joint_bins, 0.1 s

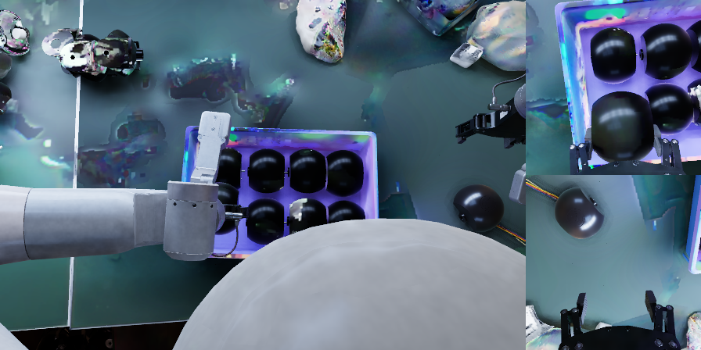R joints 117 72 -131 -106 -14 -47 64, 354 -336 184, 0 1 -100, 16 99 1, 70. L joints -75 46 106 -132 -138 5 76, 272 113 119, 24 -3 -97, -12 -99 0, 68. Camera 110 44 899, 27 -1 -96, -5 -100 0

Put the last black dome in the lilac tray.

129 129 128 128 128 127 128 255 123 126 134 128 127 124 126 97
